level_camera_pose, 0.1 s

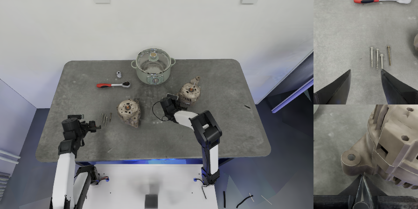R 141 939 574, 32 54 78, 94 -7 -33, 0. L -349 822 367, -4 68 74, 100 0 5, 39. Camera 979, 1 86 50, 100 -1 0
R535735394532554578594493467000 L413706342496568574600500505039

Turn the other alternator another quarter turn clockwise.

R535733402540542582590498457000 L413706342496568573600500505040
